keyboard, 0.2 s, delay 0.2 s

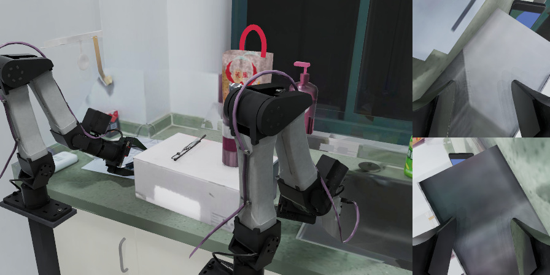R 189 544 937, -10 43 90, -22 87 -44, 65. L -189 561 1139, 75 53 39, 29 -80 53, 66. Camera 621, 0 39 92, 100 0 0

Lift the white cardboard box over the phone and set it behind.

R> r1 L> d1 r2 w1 e1
